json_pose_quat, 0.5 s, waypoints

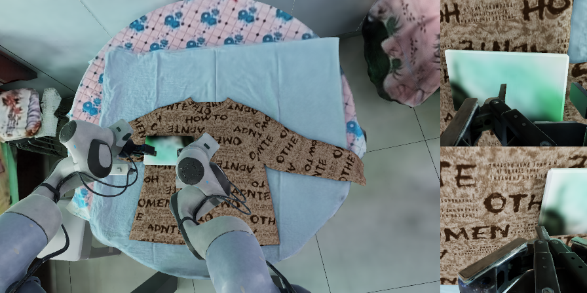R 637 12 83, 33 16 -93, -5 99 15, 0. L 622 206 66, -3 -31 -95, 1 95 -31, 74. Camera 454 -192 1087, 19 11 -98, 2 -99 -11
{"right": {"position": [0.637, 0.012, 0.083], "rotation": [0.168, -0.009, 0.983, 0.079], "gripper": 0.000}, "left": {"position": [0.622, 0.206, 0.066], "rotation": [0.014, -0.008, -0.987, 0.157], "gripper": 0.074}}

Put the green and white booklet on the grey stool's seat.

{"right": {"position": [0.641, 0.013, 0.070], "rotation": [0.171, -0.009, 0.982, 0.080]}, "left": {"position": [0.644, 0.211, 0.066], "rotation": [0.002, -0.006, -0.987, 0.158]}}
